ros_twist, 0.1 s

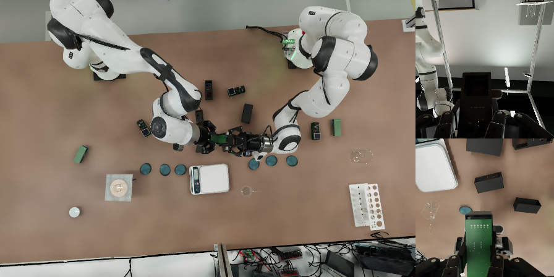R 458 14 306, 6 57 -82, -100 10 -1, 35. L 461 37 271, -9 -95 30, 100 -10 0, 41. Camera 584 -39 1525, -11 1 -99, 7 100 0

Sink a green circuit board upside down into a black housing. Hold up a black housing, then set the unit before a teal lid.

right_twist: {linear: {x: 0.001, y: 0.005, z: -0.008}, angular: {x: 0.00, y: 0.00, z: 0.00}}
right_gripper: {position: 0.000}
left_twist: {linear: {x: 0.000, y: 0.000, z: 0.000}, angular: {x: 0.00, y: 0.00, z: 0.00}}
left_gripper: {position: 0.001}
